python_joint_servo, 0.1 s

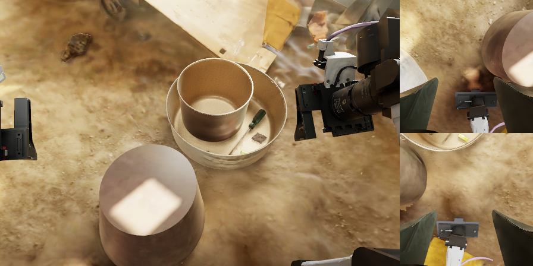R joints -10 85 110 -88 -6 -11, 271 -297 396, 45 2 -89, 3 -100 -1, 87. L joints 11 86 110 -87 5 11, 280 309 397, 47 1 -88, -1 -100 -1, 87. Camera 1 23 829, 55 -14 -82, -14 -99 7
right.servo_j([-0.177, 1.485, 1.916, -1.538, -0.103, -0.183])
right.gripper.move(0.087)
left.servo_j([0.200, 1.504, 1.927, -1.511, 0.083, 0.188])
left.gripper.move(0.087)

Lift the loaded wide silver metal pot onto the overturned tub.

right.servo_j([-0.182, 1.500, 1.922, -1.520, -0.108, -0.187])
left.servo_j([0.172, 1.510, 1.924, -1.494, 0.069, 0.159])
